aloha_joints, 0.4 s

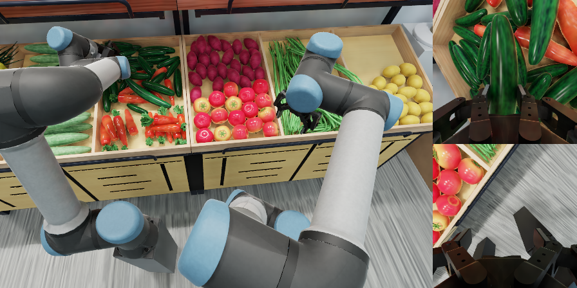R joints -204 -116 117 -89 -91 17, 323 -251 894, -4 0 -100, -66 -75 2, 85. L joints -168 -67 101 -156 -113 129, 673 434 802, 56 -28 -78, -64 45 -62, 35. Camera -171 -18 1539, 53 1 -85, 5 -100 2
[-2.924, -1.169, 1.759, -2.719, -1.976, 2.250, 0.41, -3.567, -2.027, 2.043, -1.553, -1.586, 0.296, 1.00]

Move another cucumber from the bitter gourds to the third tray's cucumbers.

[-3.194, -1.214, 1.845, -2.804, -1.882, 2.348, 0.21, -3.567, -2.027, 2.043, -1.553, -1.586, 0.296, 1.00]
